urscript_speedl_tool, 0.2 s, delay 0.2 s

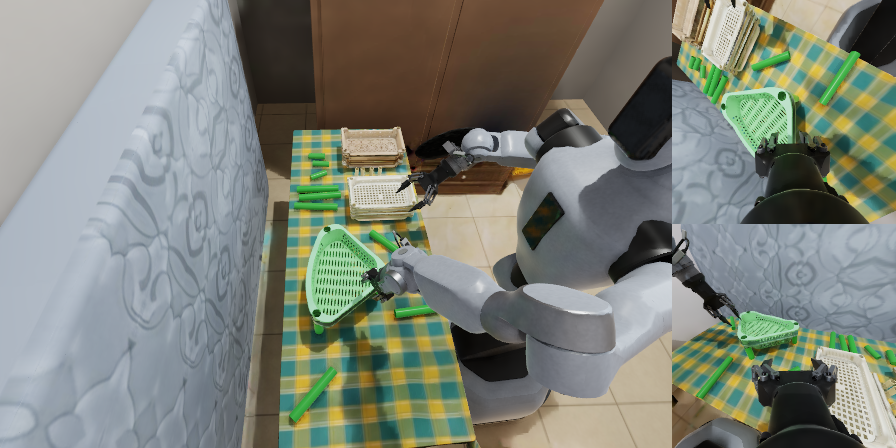R 228 916 781, -76 58 -29, -35 1 94, 90. L 94 951 467, -22 93 28, 61 36 -71, 50. Camera 1119, 0 80 60, 100 0 0

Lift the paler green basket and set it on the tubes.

speedl(in_tool([0.000, 0.000, 0.000, 0.00, 0.00, 0.00]), a=5) # right
rq_move(0) # right
speedl(in_tool([-0.001, -0.001, 0.079, 0.00, 0.00, 0.00]), a=5) # left
rq_move(113) # left
